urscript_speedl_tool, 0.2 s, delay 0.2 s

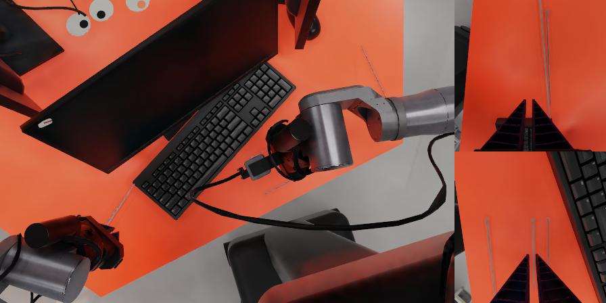R 110 843 74, -21 97 -11, -45 0 89, 12. L -254 804 -96, 3 100 2, -76 1 65, 11. Camera 866, 0 99 10, 100 0 0

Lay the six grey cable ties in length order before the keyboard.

speedl(in_tool([0.011, 0.003, -0.057, 0.00, 0.00, 0.00]), a=5) # right
rq_move(228) # right
speedl(in_tool([0.007, 0.018, 0.000, -0.03, 0.00, -0.04]), a=5) # left
rq_move(228) # left
